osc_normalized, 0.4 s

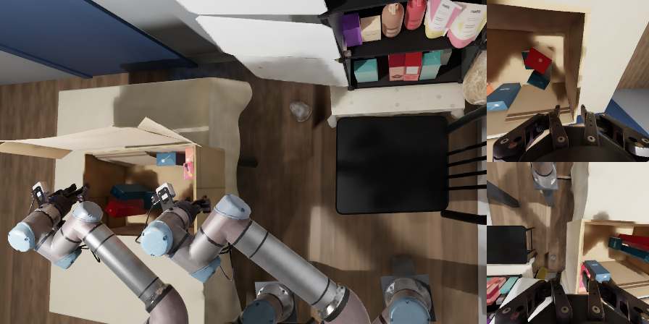R 443 306 618, 29 14 -95, 8 98 17, 48. L 545 775 612, 50 10 -86, 9 98 16, 48. Camera 420 -268 1659, 10 36 -93, -12 -92 -37

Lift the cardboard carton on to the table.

done
